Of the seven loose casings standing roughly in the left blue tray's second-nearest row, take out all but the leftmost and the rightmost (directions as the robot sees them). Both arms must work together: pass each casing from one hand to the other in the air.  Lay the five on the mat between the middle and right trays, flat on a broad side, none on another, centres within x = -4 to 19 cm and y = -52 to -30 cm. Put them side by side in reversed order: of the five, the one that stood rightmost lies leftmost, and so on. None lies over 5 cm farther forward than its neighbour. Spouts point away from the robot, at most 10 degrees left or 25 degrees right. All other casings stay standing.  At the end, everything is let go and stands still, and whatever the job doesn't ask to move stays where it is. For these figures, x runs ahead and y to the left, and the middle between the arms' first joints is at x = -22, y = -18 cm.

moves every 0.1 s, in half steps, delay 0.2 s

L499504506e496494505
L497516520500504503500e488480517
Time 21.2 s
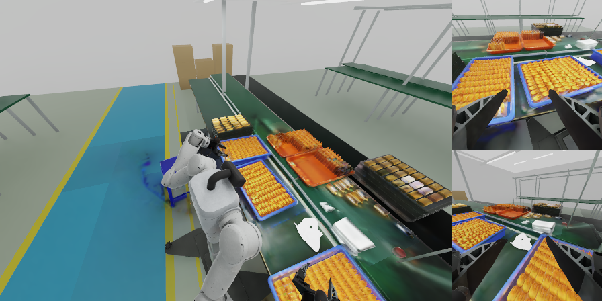C542 R598689282562525574577500436082e490703259 L506692461581558510513499401083e419693396

L492536536498508507500e477460533
L490552553496510511500e471442548
L487566565495510514500e471430560
L484576575495508514500e477420565
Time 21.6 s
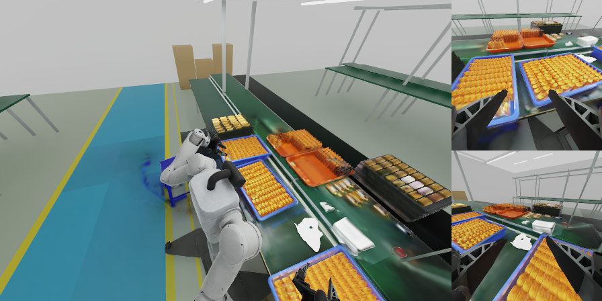C542 R598689282562525574577500436082e490703259 L505697468580560506508499400083e416687401

L480584579495504514500e485418569
L474588581497500515500e497420568
L470582576498498514500e506428564
L471570568500496513500e511440554
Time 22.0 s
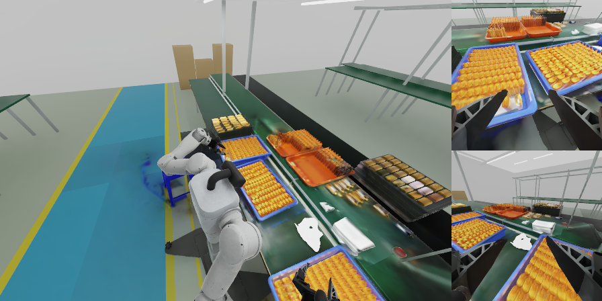C542 R598689282562525574577500436082e490703259 L502712485575566503505499400083e413673414

L475556552501496512500e513456543
L483536531500498507500e510474525
L490516510e503488510
L497506502
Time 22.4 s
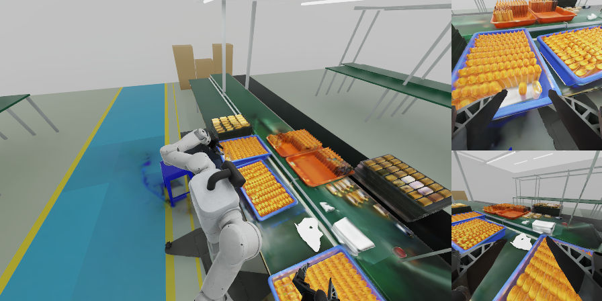C542 R598689282562525574577500436082e490703259 L498723496571570505507500400083e415663422

hold
hold
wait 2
L507510502500500500460
L515518506500500500460
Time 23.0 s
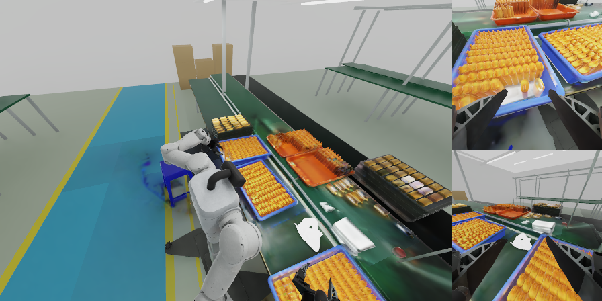C542 R598689282562525574577500436082e490703259 L498724496571570505507500400076e416662424

L520520507500500500460
L520518507500502500473
L514510505500502500485
L515510503500500500495
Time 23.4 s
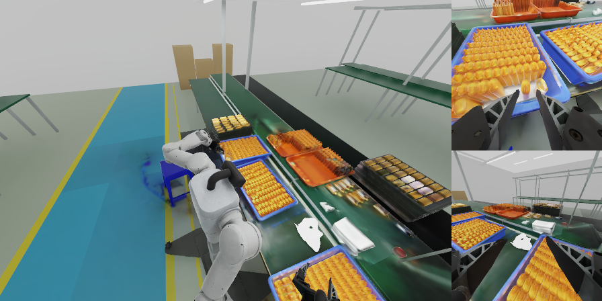C542 R598689282562525574577500436082e490703259 L501728497571571505507500400025e417663426

L520516503
L518516501
L516516501
L516520501
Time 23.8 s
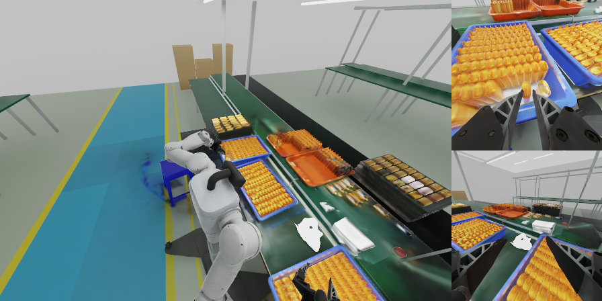C542 R598689282562525574577500436082e490703259 L503731498570571505507500400023e419663428

L513516500
L507510500
L504502502500500500478
L501500502500500500478
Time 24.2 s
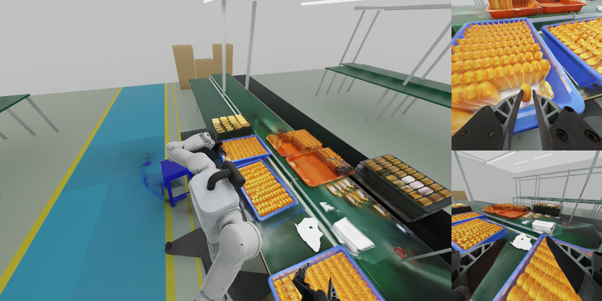C542 R598689282562525574577500436082e490703259 L506734498570571505507500400023e420663430

L501498502500500500491
L500498500500500500496
hold
hold
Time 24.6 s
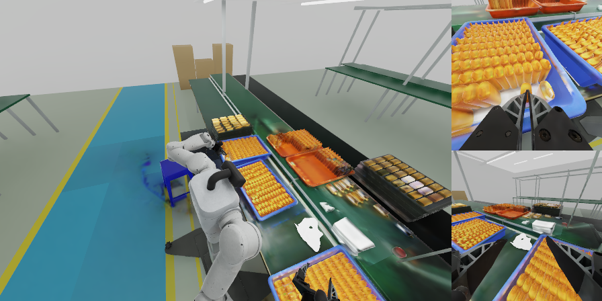C542 R598689282562525574577500436082e490703259 L506734498570571505507500400005e420663430

L503486500
L502476499
L500480500
L497480500
L497474500
L498470501
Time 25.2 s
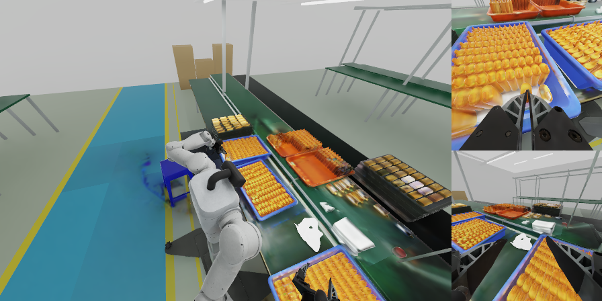C542 R598689282562525574577500436082e490703259 L506730498570571505507500400005e420663429

L497472500
L499472498
L499472498
L498478501
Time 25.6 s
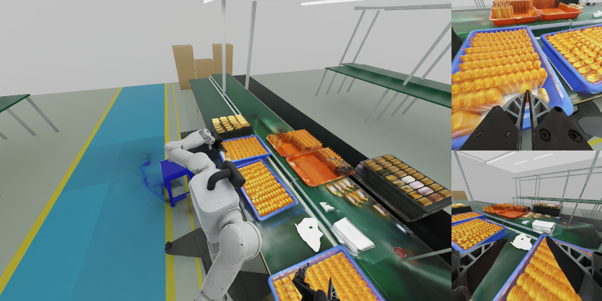C542 R598689282562525574577500436082e490703259 L506724498570571505507500400005e419662429

L498478501
L497474500
L499472498
L497472500
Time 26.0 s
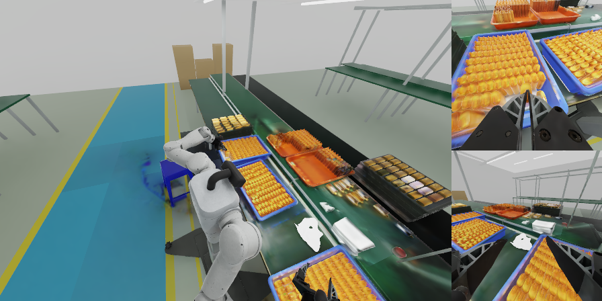C542 R598689282562525574577500436082e490703259 L506718498570571505507500400005e418661428

L497472500
L498472501
L500478500e500510497
L500490500e500512497
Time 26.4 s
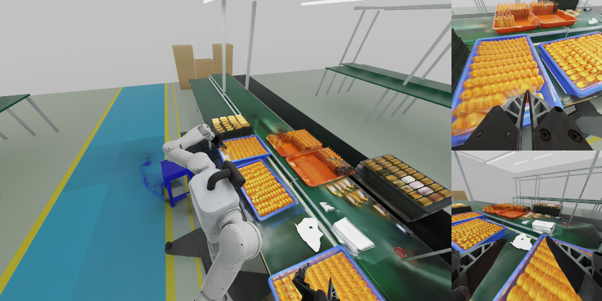C542 R598689282562525574577500436082e490703259 L506713498571571505507500400005e418661428

L503494500
hold
hold
hold
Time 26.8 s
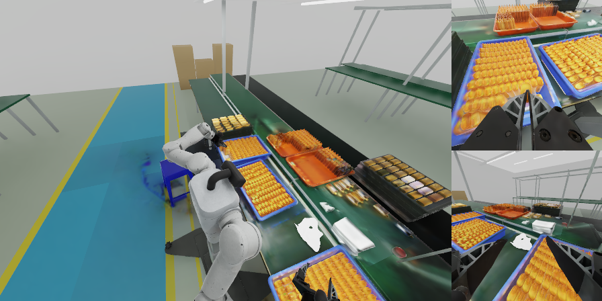C542 R598689282562525574577500436082e490703259 L506711498570571505507500400005e418662428

L509496495499502498496e502498503
L537482486495506496496e513490517
L579464472488514491496e528480536
L615448452484522489496e544468554
L637438432479526489496e559460563
L650430410473530491496e574454567
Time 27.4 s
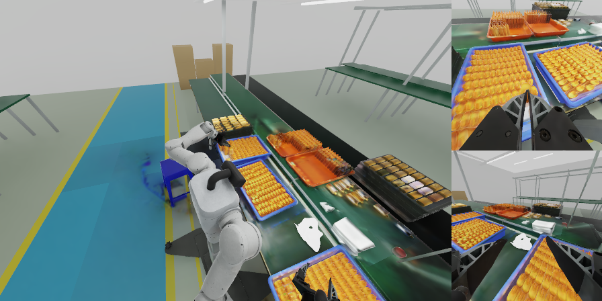C542 R598689282562525574577500436082e490703259 L520704492575566494499492400005e424658434

L654430389470534493496e587450567
L651430369469536496496e598450561
L639436353466536501496e603452552
L624442347465536504496e607456541
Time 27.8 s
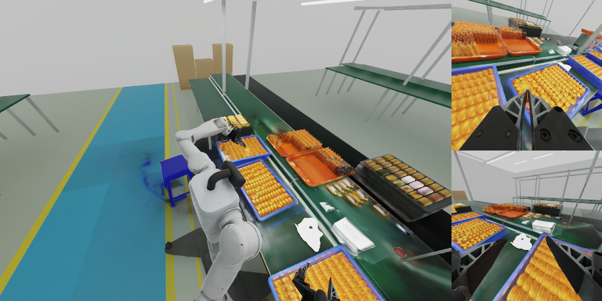C542 R598689282562525574577500436082e490703259 L551688470574556463475471408005e440649446

L604446350466534506496e604458531
L585448361472530506496e596464520
L564460380475524507496e581472511
L543474409482518506496e562480505
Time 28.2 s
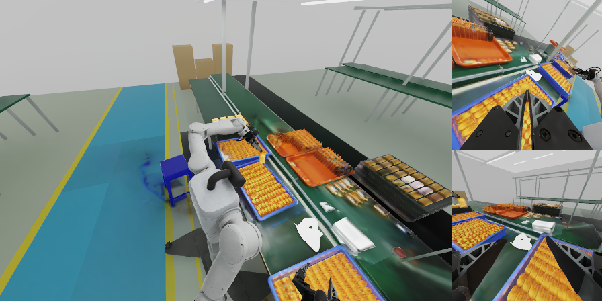C542 R598689282562525574577500436082e490703259 L573676440560545434457448426005e459641453

L525490448491510505496e538488501
L511496481497504502496e517496499
hold
hold
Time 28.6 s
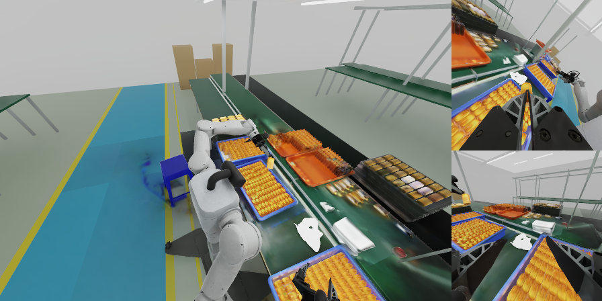C542 R598689282562525574577500436082e490703259 L579673427553540425453441435005e468638454

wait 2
R501500502e500500500
R507500510502500499500e506502501
R516500521503498498500e511506501
R524498532506496495500e518510504
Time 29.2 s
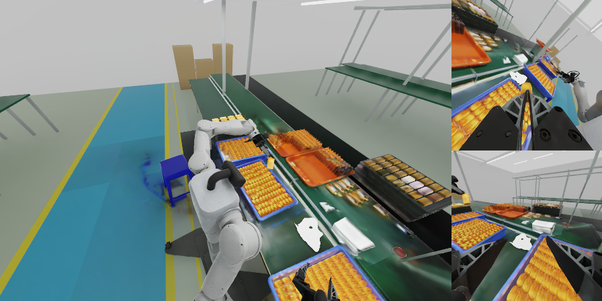C542 R600690283562525574577500436082e491704259 L579673427553540425453441435005e468638454

R532494541507496492500e522512503
R536494550507496492500e526514505
R540490562508494491500e530516507
R542486574510494490500e537518509
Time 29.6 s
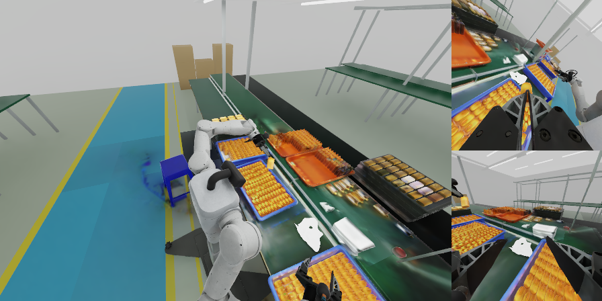C542 R605689290562519576578499437082e494706260 L579673427553540425453441435005e469638454

R543482583513492490500e540518510
R543476595514492489500e546518510
R542472604514492489500e548518513
R537466613513490487500e553518513
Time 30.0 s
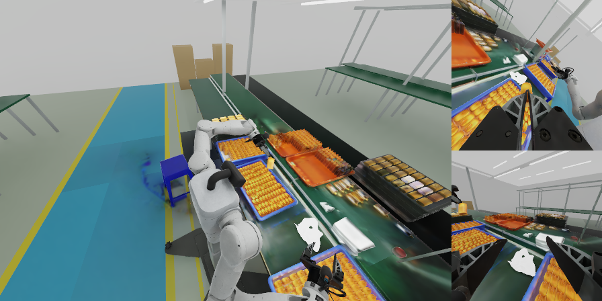C542 R615686306560508580580499440082e502709262 L579673427553541425453441435005e469638454

R531458620513490487500e557516515
R523456626514490489500e558514516
R513450631513488487500e559510515
R504446636513488487500e562508515
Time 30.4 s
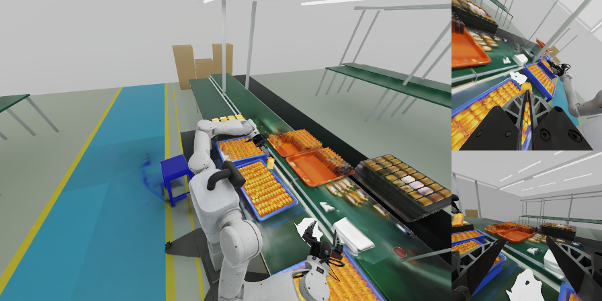C542 R623677332555494583583498444082e514713265 L579673427553541425453441435005e469638454

R492444637514488489500e563506517
R480444639513488490500e563502520
R471446636510488490500e565498518
R458448633510488490500e565496518
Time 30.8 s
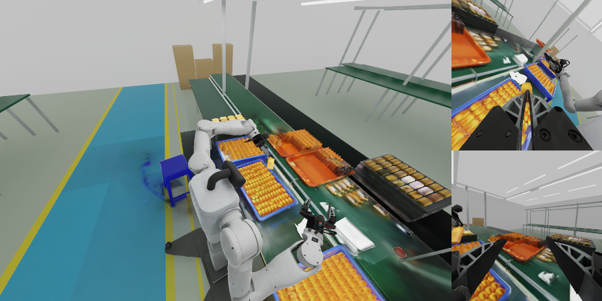C542 R622667359549483585586497449082e527713268 L579673427553541425453441435005e469638454

R449454627508488491500e563492517
R439462620507488492500e563488517
R433468612505488494500e561486516
R426478604504490495500e558482516
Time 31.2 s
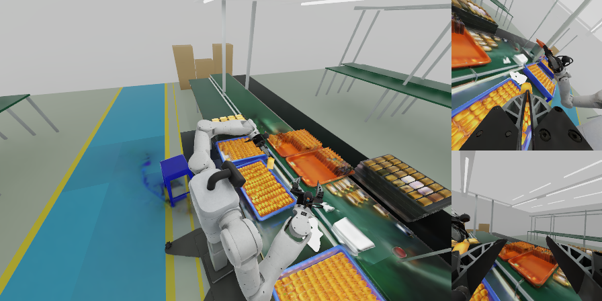C542 R614659381544476587589495454082e538712272 L579673427553541425453441435005e469638454

R424488594501490494500e557480515
R422498585499490496500e555478513
R425508573499494496500e553476510
R426518562496494495500e550474509
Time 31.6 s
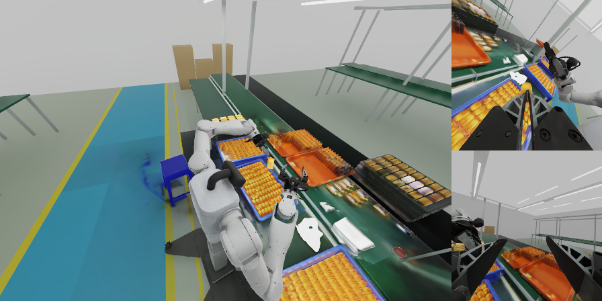C542 R598656402538473588591493459082e550708275 L579673427553541425453441435005e469638454

R430528554494496495500e546472507
R436534542492498496500e543472507
R442542532490498497500e539472505
R449544522493500498500e536472505
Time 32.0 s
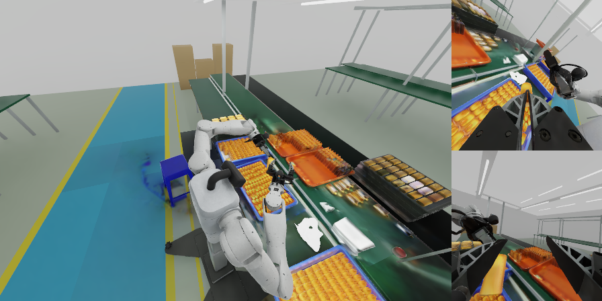C542 R586663412537476590591489460082e559702276 L579673427553541425453441435005e469638454

R455546514492500496500e535472503
R462550509490500497500e531472501
R471548502490504497500e527474502
R476548498490504497500e524476502
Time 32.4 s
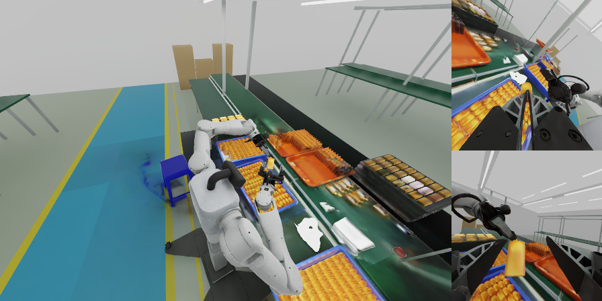C542 R578671414537479590590486459082e565698277 L579673427553541425453441435005e469638454

R481546492490504497500e522476499
R487542490492504496500e519478498
R490536490493502498500e516482498
R494530489493502498500e513484497
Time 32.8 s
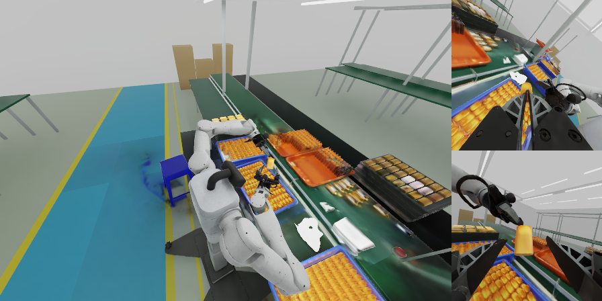C542 R575680413541484590588482457082e569693277 L579673427553541425453441435005e469638454

R497524490496504498500e509488498
R497518492e507492500
R498510497497500500500e504494499
R503506498e502496499
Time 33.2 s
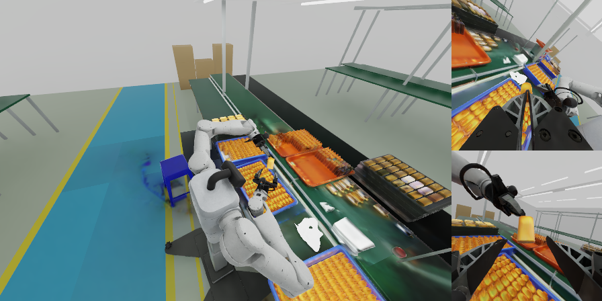C542 R573685411542486590588480456082e571691277 L579673427553541425453441435005e469638454

hold
hold
hold
hold
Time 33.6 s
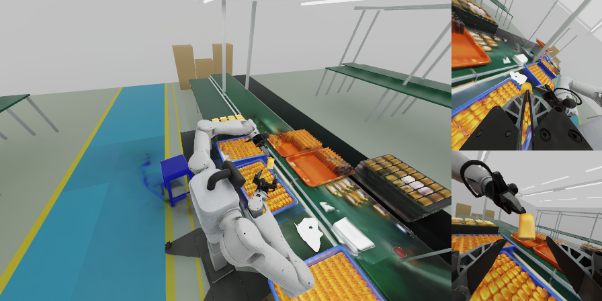C542 R574686411542487590587479456082e572690277 L579673427553541425453441435005e468638454

R502498503500500500473 L499500496
R502498506500500500473 L497500492
R503498508500500500485 L495500491
R505498509 L497498492
R506498508 L497498492
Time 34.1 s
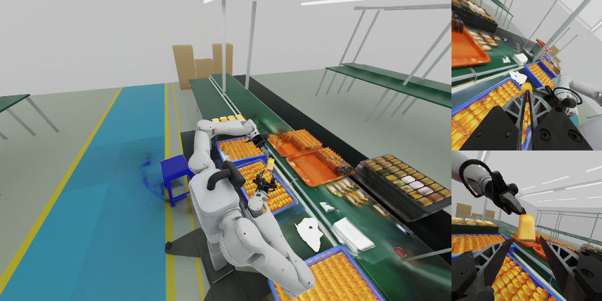C542 R574686411542488590588479456056e572690277 L578673426552541425453441435005e468638454

R505498506 L497496492
R505498506 L496496495e496488498
R503498508 L498496494e499488498
R505498506 L498498494
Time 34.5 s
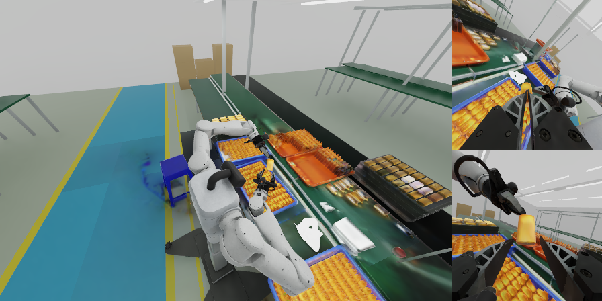C542 R575686412542488590588479456056e572690278 L578673425553540425453440435005e467638454

R505498506 L498498494
R505498506 L496500495
R503498508 L498500497
R505498506 L498500494
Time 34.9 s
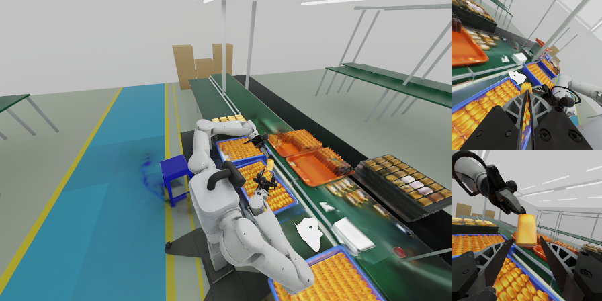C542 R575685413542487590588479456056e573690279 L577673424552541425453441435005e466637454

R505498506 L498500494
R505498506 L496500495
R504498505 L498500497
R502500503500500500460
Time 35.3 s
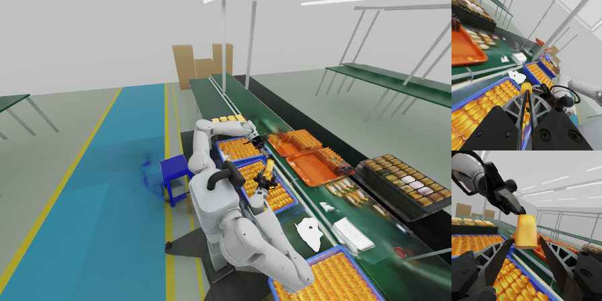C542 R576685414542488590588479456056e573690279 L577673423552541425453441435005e466637454

R501500502500500500460
R501500502500502500460
R501498502502502499460
R501500502500500500460
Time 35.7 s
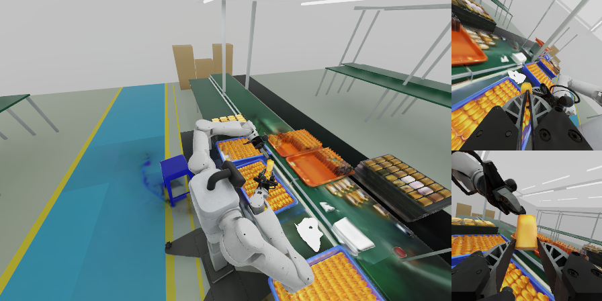C542 R576685415542488590587479456040e573690280 L577673423553541425453441435005e466637454

R500502500500500500460
L499500498500500500518
L499500498500500500518
L500500500500500500512
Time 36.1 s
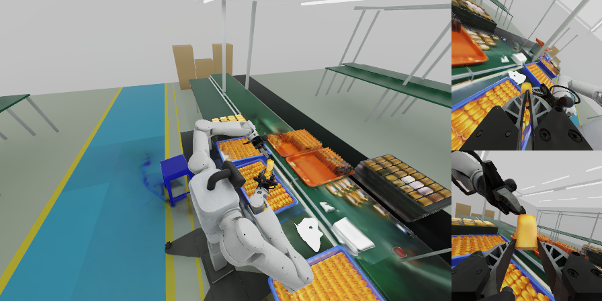C542 R576685415542487590587479456040e573691280 L577673423553541425453441435009e465637454

hold
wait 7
R508506494498502504490e500500493
R529526472497508515490e493500475
R555548440495518529490e485498451
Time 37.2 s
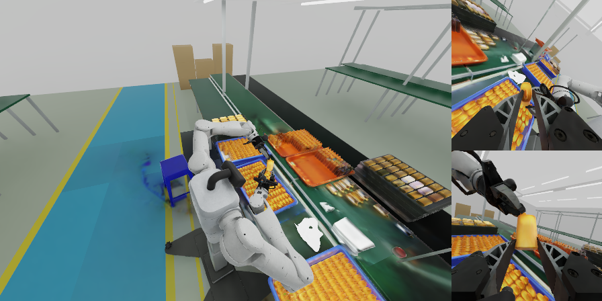C542 R577687414544489589587481455040e572691277 L577673423553541425453441435021e465637454

R571572412493526540490e478494431
R575590387491530547490e471486416
R570604365487536553490e466476407
R558606349486538554490e462468408
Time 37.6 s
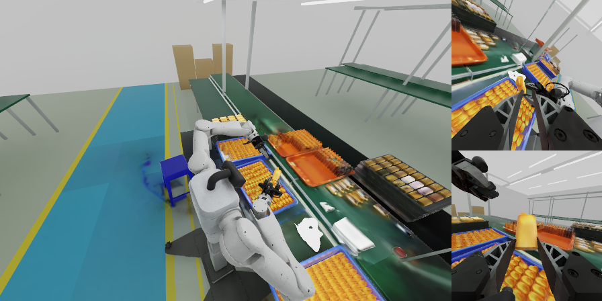C542 R592704394561512579579505438040e567688265 L577673423553541425453441435021e465637454

R539604344485538552490e462458411
R522596345484538548490e465452421
R504580358483534541490e468452436
R495562378484530532490e474454450
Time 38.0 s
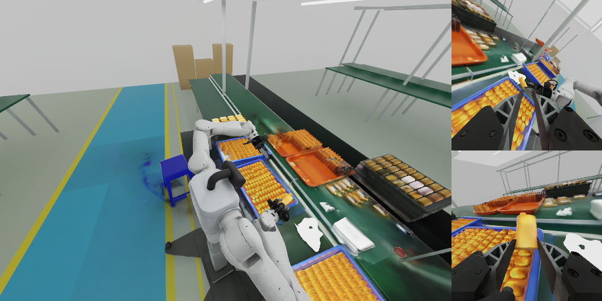C542 R599724365569541559556521420040e561682250 L577673423553541425453441435021e465637454

R489542407488522524490e482462463
R490522447494512515490e489474479
R497504480496504505490e495488491
hold
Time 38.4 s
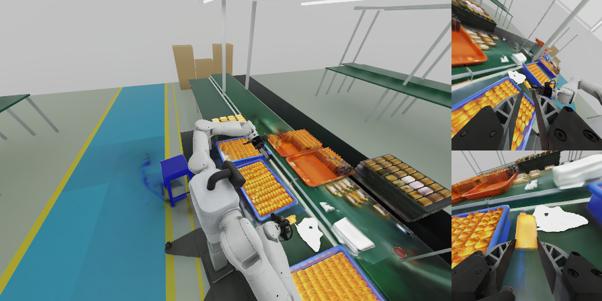C542 R598735345568559543537522410040e557674242 L577673423553541425453441435021e465637454

hold
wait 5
L499508518502496499500e493504500
L489528571512482496500e470514498
L471558643525466496500e437526493
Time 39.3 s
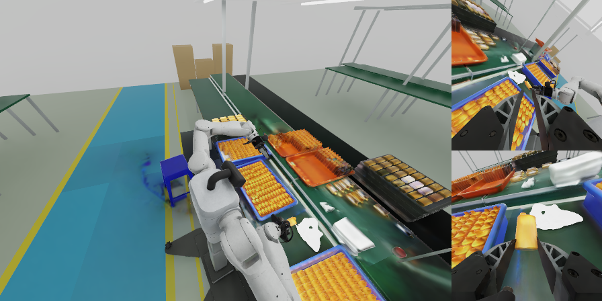C542 R598734345568559543537522410040e557673241 L577673424554541426453441434021e463638453

L442582706533450497500e412540484
L401602745540440500500e395550472
L353618759542436505500e386558459
L309630747540434512500e387560445
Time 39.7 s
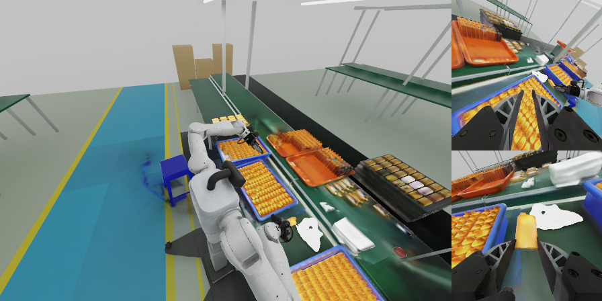C542 R598734345568559543538522410040e557673241 L562692469575556465482466408021e446646449

L278634713535436516500e393564433
L272620666531442517500e407560428
L285608617525452519500e426550430
L322590571517466515500e446538443
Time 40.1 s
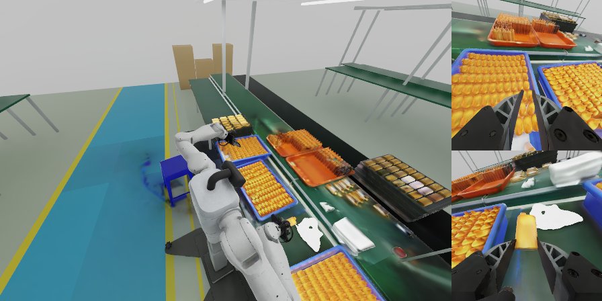C542 R598734345568559543538522410040e557673241 L524715507574567510522490403021e430656440

L390556534507480510500e469524463
L456524511501492504500e488510484
L494504502
hold
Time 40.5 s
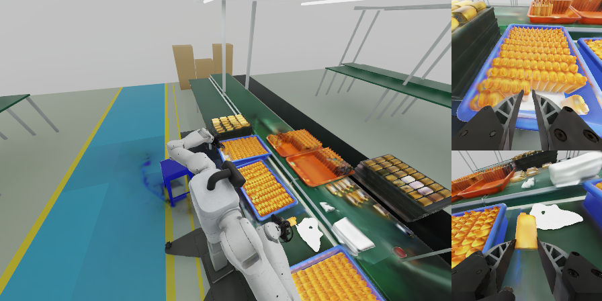C542 R598734345568559543538522410040e557673241 L499727517566571527538499408021e421662431

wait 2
R495512504497500510490 L504506499501498502500
R488522507496500518490 L508508501
R495514509498500514490 L510506500
R495516509495500514490 L510506503499496498500
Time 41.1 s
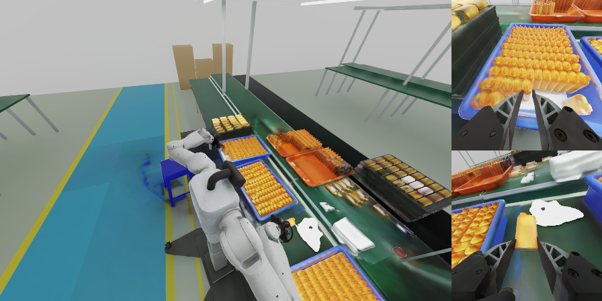C542 R596737345563565542536523409040e557674242 L500729517565571528539500408021e421662431

R493520510495500516490 L511508504
R497514512498500514490 L511506501
R497514510497500515490 L511504504500498500500
R493520510495498519490 L511508504502496499500
